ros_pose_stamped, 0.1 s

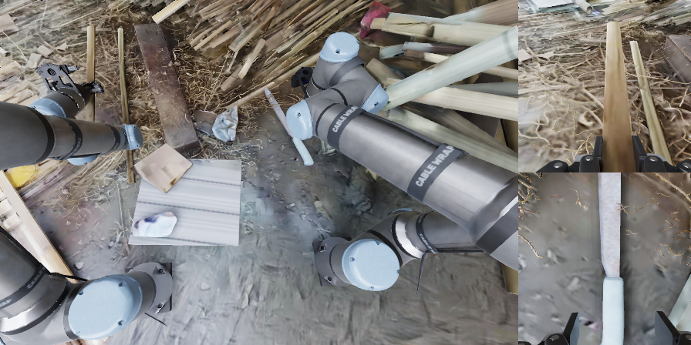R 464 -255 126, -1 0 -100, 31 -95 0, 69. L 710 497 110, 84 11 -54, 13 -99 0, 29. Camera 75 -1 765, 33 -11 -94, -13 -99 7
right_pose: {position: {x: 0.4639, y: -0.2548, z: 0.1256}, orientation: {x: -0.988, y: -0.156, z: 0.002, w: 0.002}}
right_gripper: {position: 0.0695}
left_pose: {position: {x: 0.7098, y: 0.4974, z: 0.1105}, orientation: {x: -0.875, y: -0.057, z: -0.479, w: 0.029}}
left_gripper: {position: 0.0288}

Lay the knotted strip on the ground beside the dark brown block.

right_pose: {position: {x: 0.4638, y: -0.2548, z: 0.1256}, orientation: {x: -0.988, y: -0.156, z: 0.002, w: 0.002}}
right_gripper: {position: 0.0696}
left_pose: {position: {x: 0.7345, y: 0.4996, z: 0.0392}, orientation: {x: -0.875, y: -0.057, z: -0.479, w: 0.028}}
left_gripper: {position: 0.0000}
